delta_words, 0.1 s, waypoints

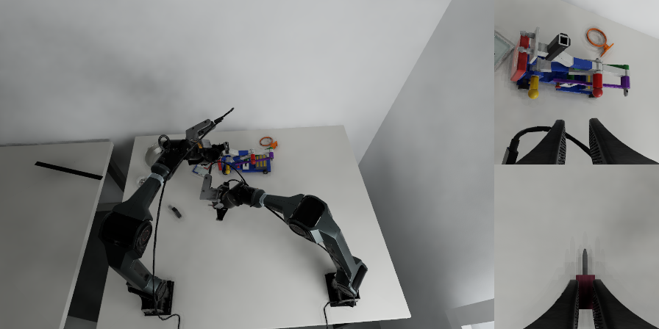R -120 988 490, -40 89 21, 14 -16 98, 13. L -107 792 582, 39 76 52, 86 -50 8, 21. Camera 1029, 0 82 57, 100 1 0

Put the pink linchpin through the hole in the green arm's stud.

R right 15 down 1 near 6 tipaway 5 ccw 10 tipright 6 close 13 L right 17 away 11 tipaway 3 cw 11 tipleft 4 open 1
